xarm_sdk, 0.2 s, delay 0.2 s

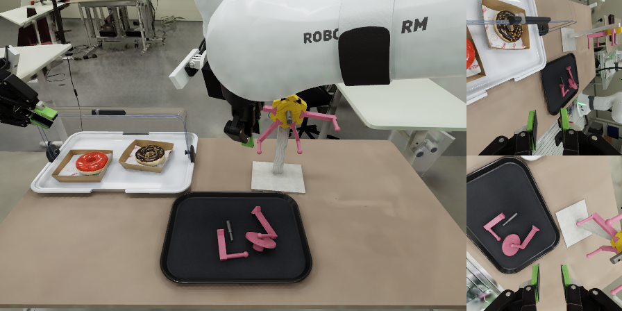R 386 -30 286, 29 -15 -94, 85 -40 33, 32. L 492 431 255, 3 -81 -58, -13 -58 80, 34. Camera -56 14 581, 79 -2 -62, -1 -100 2
right.set_servo_cartesian([385.6, -30.0, 286.1, 160.7, 0.5, 64.5])
right.set_gripper_position(310)
left.set_servo_cartesian([491.7, 431.1, 254.5, 125.9, -6.9, -3.2])
left.set_gripper_position(332)

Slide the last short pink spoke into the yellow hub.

right.set_servo_cartesian([337.4, -7.4, 230.6, 154.9, 13.2, 96.4])
right.set_gripper_position(314)
left.set_servo_cartesian([491.7, 431.0, 254.7, 125.9, -7.0, -3.2])
left.set_gripper_position(328)
